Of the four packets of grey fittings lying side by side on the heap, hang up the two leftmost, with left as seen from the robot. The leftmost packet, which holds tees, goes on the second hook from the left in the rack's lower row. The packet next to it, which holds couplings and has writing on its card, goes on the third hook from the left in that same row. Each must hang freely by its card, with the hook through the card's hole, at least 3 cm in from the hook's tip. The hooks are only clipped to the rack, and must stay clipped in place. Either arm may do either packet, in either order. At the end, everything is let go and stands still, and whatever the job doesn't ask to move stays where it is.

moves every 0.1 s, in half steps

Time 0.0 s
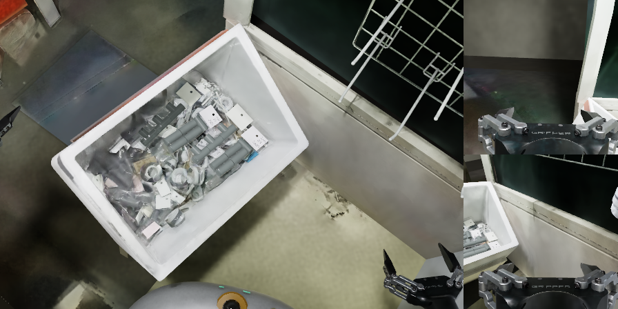C575 R586734270490561579599500513104e552699128 L401700333554523581583502444104e377699187

L528510502494502508460
L557522502486502515460
L577522500484506517460
L577522500485506519479e455446518
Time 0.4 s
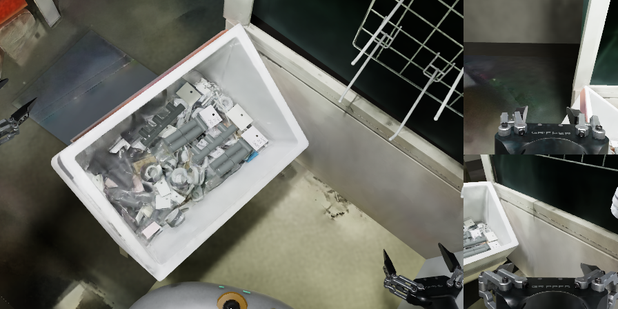C575 R586734270490561579599500513104e552699128 L410704333551535578582505444060e374695189

L575524500485506519492e447434526
L578528495482508518500
L576530496482506518500
L575526498485506519500e452430563
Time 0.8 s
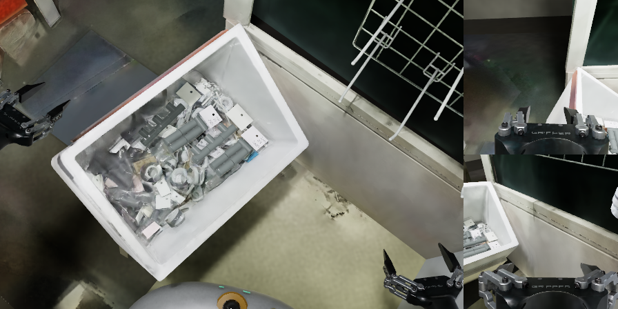C575 R586734270490561579599500513104e552699128 L424709334547551572580509441055e365684198

L575524498484506517500e439390573
L570536496481506520500
L567540494481506520500
L565538495483506520500
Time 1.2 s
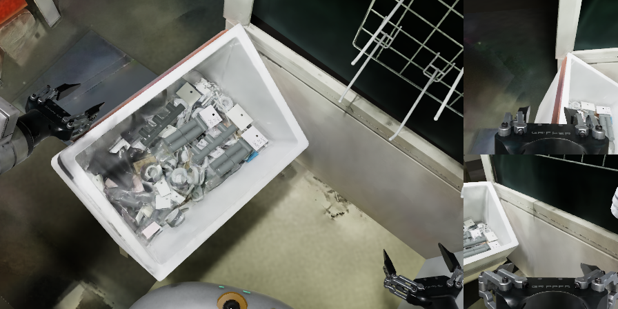C575 R586734270490561579599500513104e552699128 L437714334542565564577511438055e356662217

L563542495483506520500
L564544497483506520500
L560544497482506518500
L554544500485506519500
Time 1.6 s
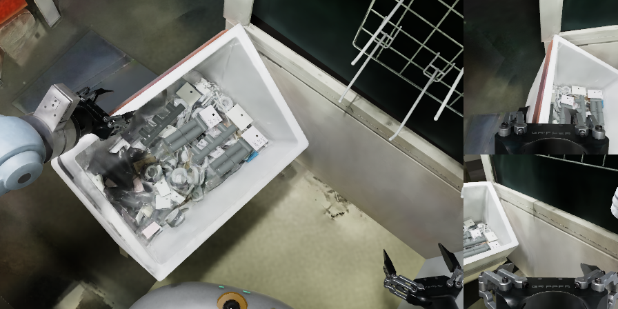C575 R586734270490561579599500513104e552699128 L450722334535577554574513434055e358642242

L553546503485504519500
L554548500483504520500
L552548505485504519500e594406624
L552548507485504519500e611408617
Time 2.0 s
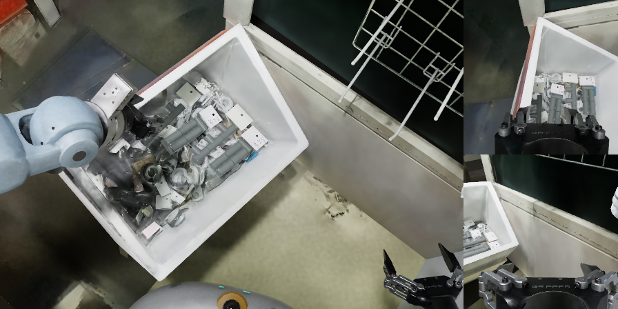C575 R586734270490561579599500513104e552699128 L462731333526587543570514430055e374626268

L542548508486504521500
L543552512487504519500
L543558510486502517500e621464582
L543560510484502517500e633464574
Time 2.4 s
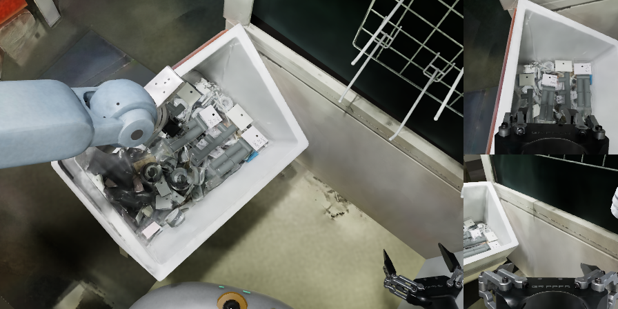C575 R586734270490561579599500513104e552699128 L470740334516593533567514427055e394617285

L520534511493502512500
L512540513493502511500
L517558509489502512500e596498540
L526570511488502514500e620502545
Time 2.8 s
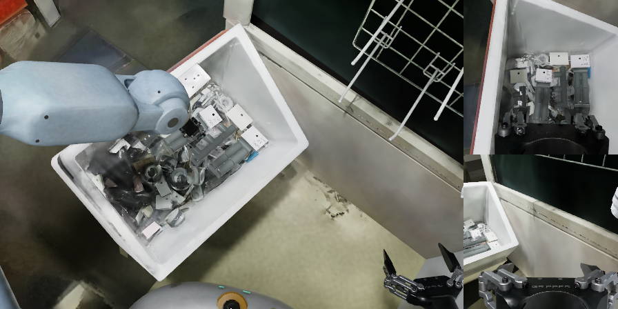C575 R586734270490561579599500513104e552699128 L476751335508597525564514424055e414615294

L510540514495502510500
L500544515494500508500
L498560515492500509500e568522523
L502576514492502509500e581534526
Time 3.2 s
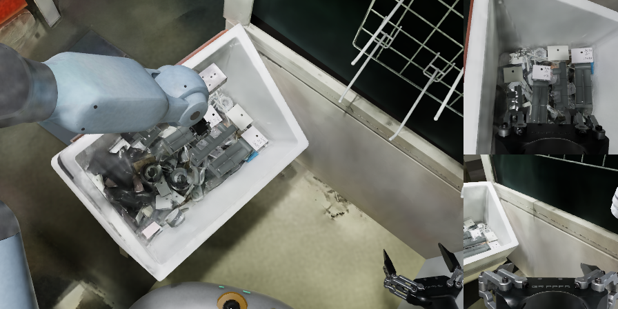C575 R586734270490561579599500513104e552699128 L478761337502598519562514423055e428619299

L496546514498500507500
L490546514497500505500
L490558516495500506500
L485568513494500506500e538550516
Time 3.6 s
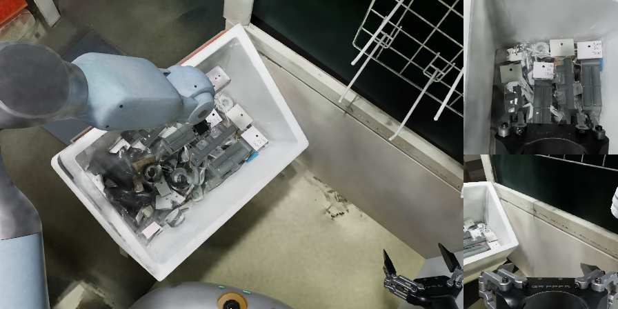C575 R586734270490561579599500513104e552699128 L476772340498599516561514422055e435626302

L491546511e530532510
L491536513499500504500
L493536511
L494536506497502503500
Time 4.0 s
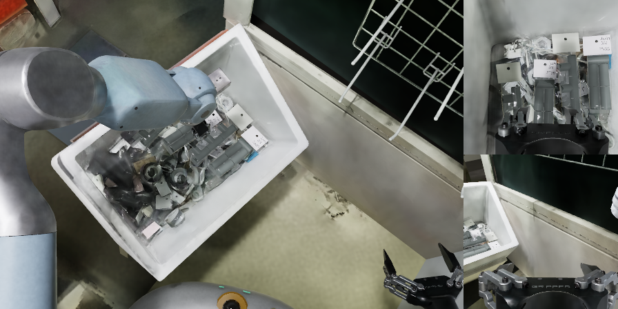C575 R586734270490561579599500513104e552699128 L475780342496599515561514422055e440632304

L494530506
L496522507
L495520504499500502500
L497516503
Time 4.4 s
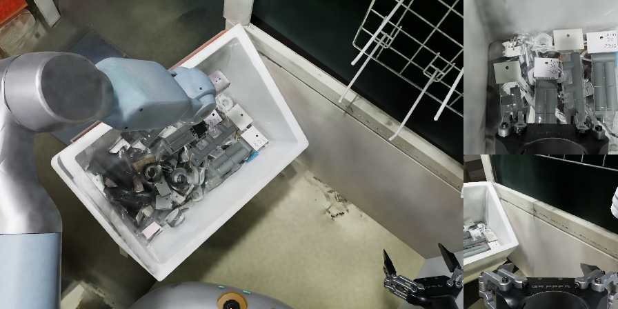C575 R586734270490561579599500513104e552699128 L474784343495599514560514421055e441636305

L497516503
L497516503
L497516503499500502500
L501510502
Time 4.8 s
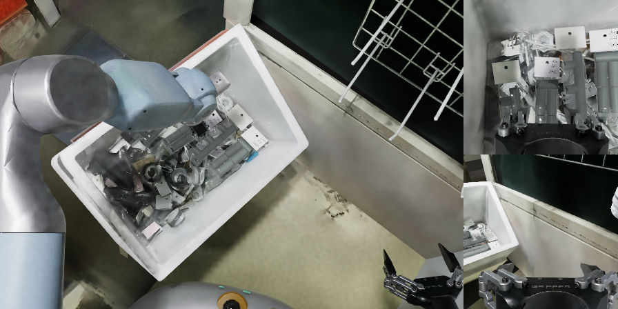C575 R586734270490561579599500513104e552699128 L474786343494599513560514421055e442638305

L501504502
hold
hold
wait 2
L496520499
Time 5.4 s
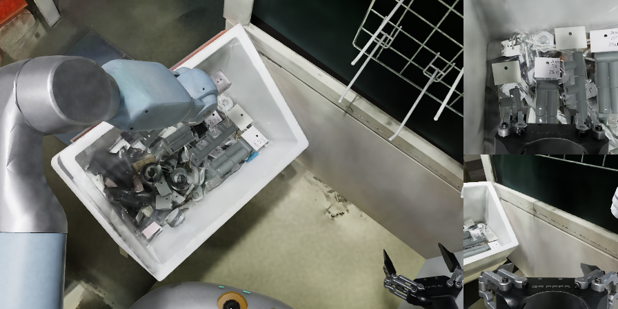C575 R586734270490561579599500513104e552699128 L474787344494599513560514421055e443639305

L493534498501498504500
L495532497
L500524500
L498520507
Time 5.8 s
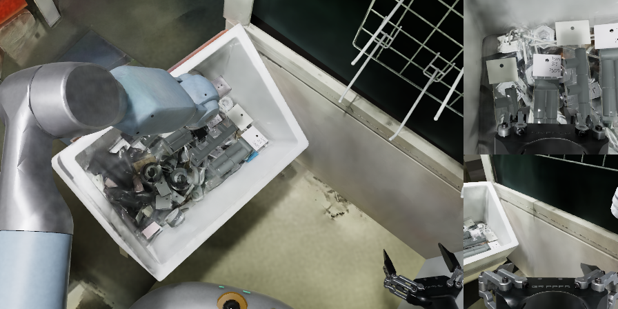C575 R586734270490561579599500513104e552699128 L473793343492599513560515422055e445644305

L497522505
L499514502
L499510502
L499512504
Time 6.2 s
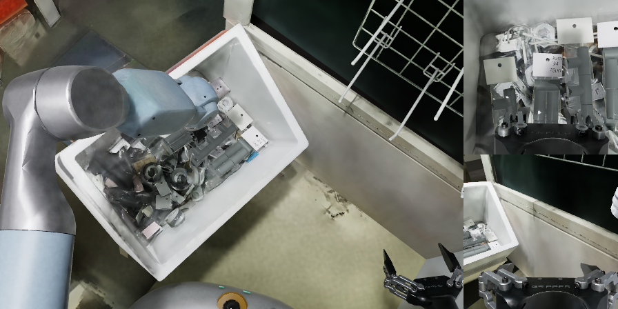C575 R586734270490561579599500513104e552699128 L472796344492599513560516422055e445647305

L499514504
L499514502
L501512504
L501508502500500500460
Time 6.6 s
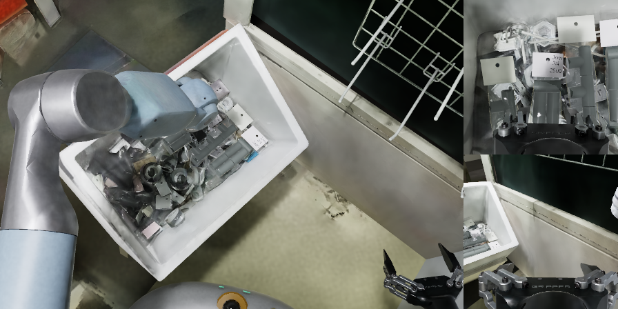C575 R586734270490561579599500513104e552699128 L472798344492599513560515422050e446649305

L501502502500500500460
L501500502500500500460
L501500502500500500460
L500500500500500500460
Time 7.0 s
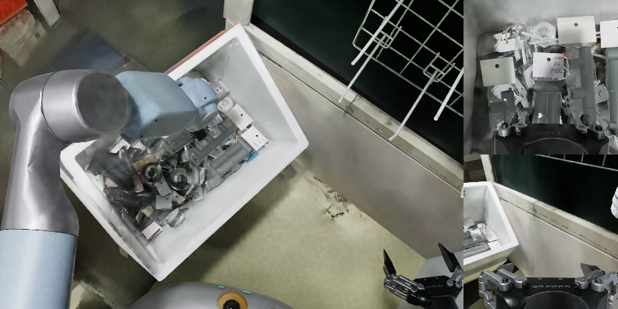C575 R586734270490561579599500513104e552699128 L472798344492599513561515422042e445648305

L500500500500500500460
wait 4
L503464495501500498490
L508430491503502497490
L516410491505502494490
L523412485506502492490
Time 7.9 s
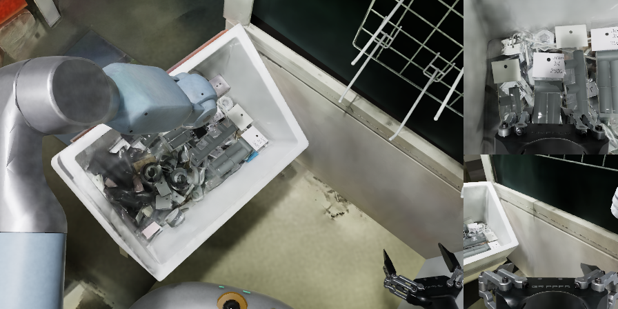C575 R586734270490561579599500513104e552699128 L474786343494599516560516422042e442637305

L534414473506506486490
L547414463509510481490
L562420450512514478490
L573426438513516475490
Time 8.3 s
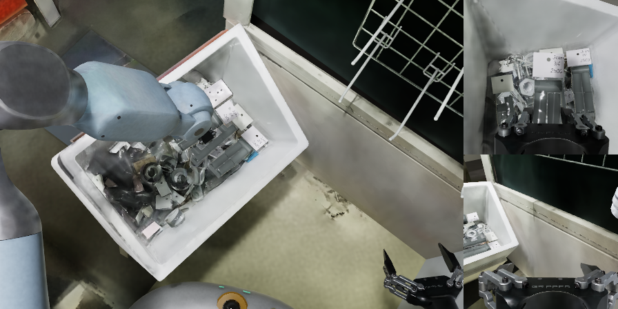C575 R586734270490561579599500513104e552699128 L483770336509597524556515419042e434623302

L578430433513516473490e440466483
L576428433512516471490e438476483
L580428432512516469490
L580428434512518471490
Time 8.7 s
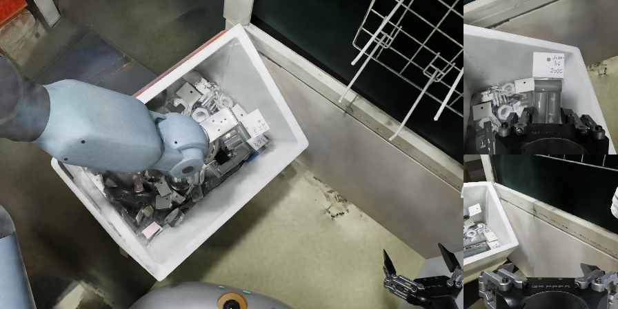C575 R586734270490561579599500513104e552699128 L497758326528591531550513414042e425618299

L576428435513518473490
L575428438513516473490
L577428437513516473490e473500494
L577430437513518473490e476508497
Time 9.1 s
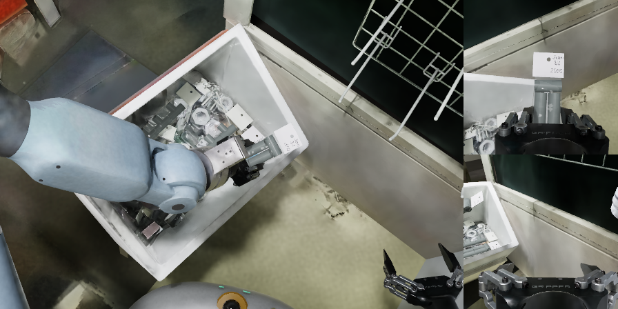C575 R586734270490561579599500513104e552699128 L514743314551578535540514410042e420616296

L576430435512516471490
L575430436512516471490
L575430436513518473490
L575430436513516473490
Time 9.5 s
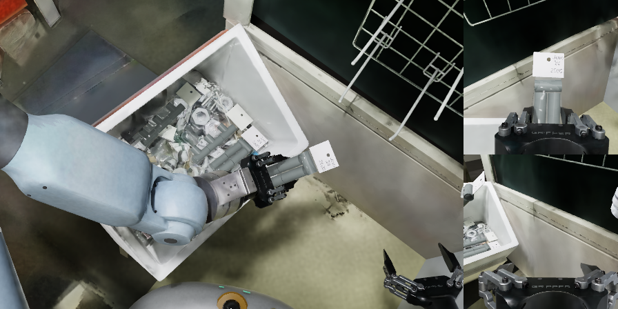C575 R586734270490561579599500513104e552699128 L530729303570562535533516407042e419617297

L575432436513516473490
L574432434513518473490e519524513
L575432438511516474490e526528515
L578432439509512474490
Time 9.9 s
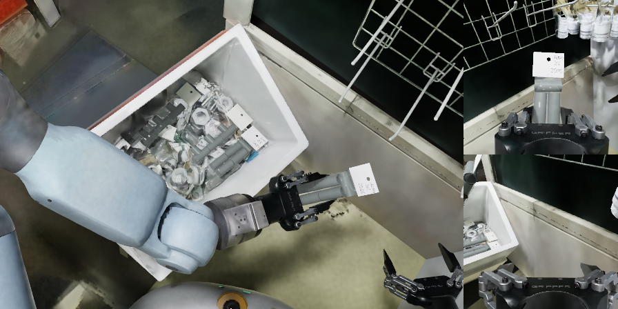C575 R586734270490561579599500513104e552699128 L545715291584545532526520405042e425621300

L580438446509506481490
L578446453507500488490
L561460467502498493490e546536515
L542474481501496496490e522542512
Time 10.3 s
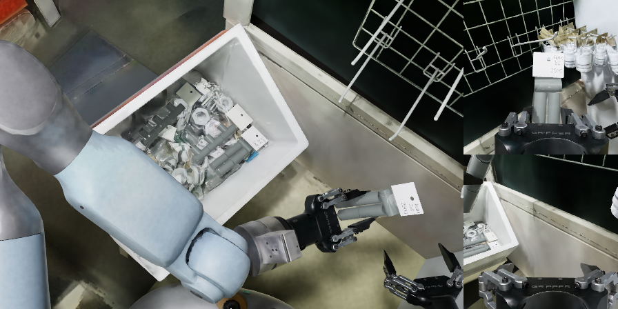C575 R586734270490561579599500513104e552699128 L558706284587537534527522406042e436625302

L527484492499494498490
L522488491498496501490
L519488494e508528506
L516488497501496498490e500538508
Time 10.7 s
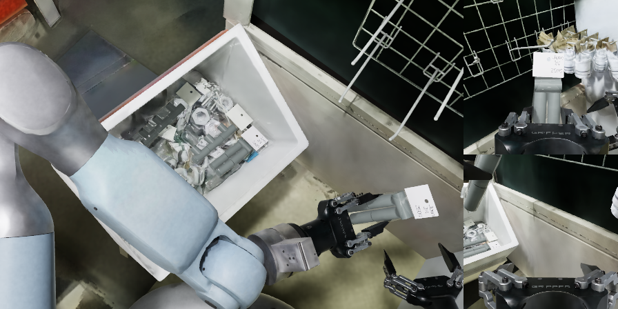C575 R586734270490561579599500513104e552699128 L562704282586537536529522407042e440630304

L515490500
L515492495
L514492498500498500490
L510494499e499534504
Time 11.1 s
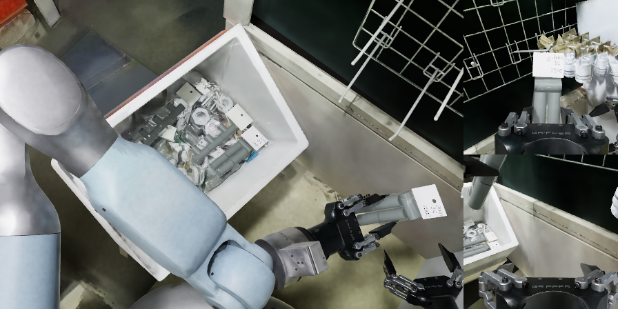C575 R586734270490561579599500513104e552699128 L565703281585537537531522407042e441633304

L506494498e491534505
L501498502
L501498504
L499498504
L499498504
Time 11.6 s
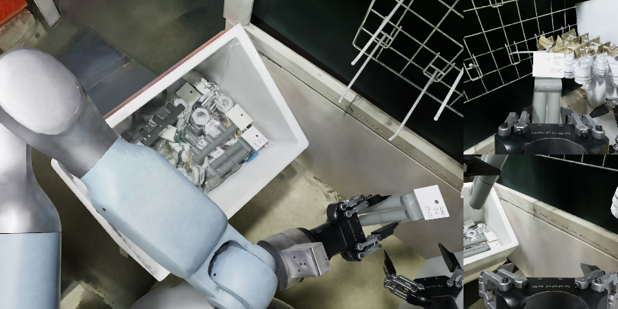C575 R586734270490561579599500513104e552699128 L565703281585537537531522408042e441637305

hold
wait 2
L512488498
L524478495
L528476496e517518501
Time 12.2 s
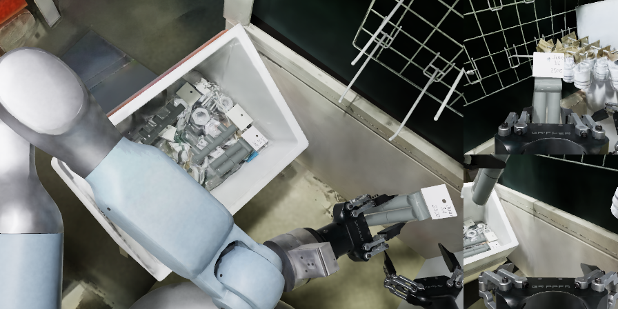C575 R586734270490561579599500513104e552699128 L568700281585537537531522408042e442636305

L527482498e511528503
L521494502
L518500503
L514506504
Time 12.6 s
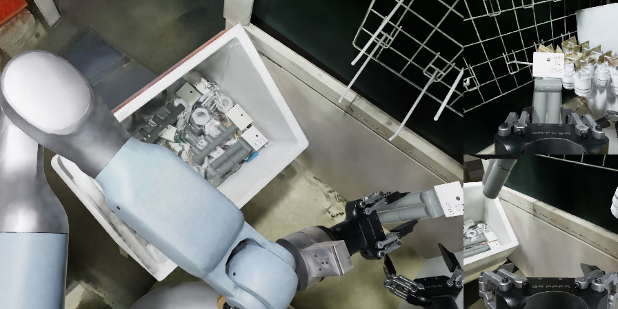C575 R586734270490561579599500513104e552699128 L572699281585536538532522408042e444640305

L514508504e502534501
L512510505e499542502
L510512505
L507506504
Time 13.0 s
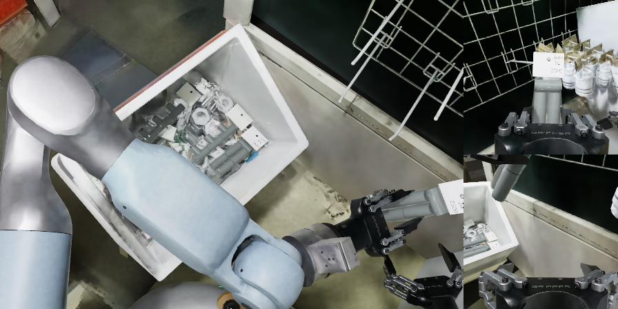C575 R586734270490561579599500513104e552699128 L574700283585536538532522408042e444645305

L504506505
L503510503e494530500
L502512506e492536500
L501508504
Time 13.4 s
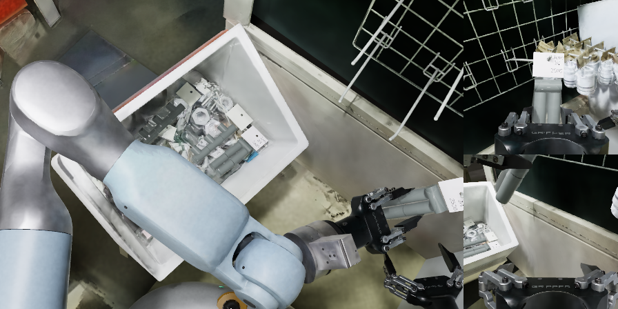C575 R586734270490561579599500513104e552699128 L575702284585537538531522408042e443649306

hold
hold
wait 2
L502506501499498498490
L505508503
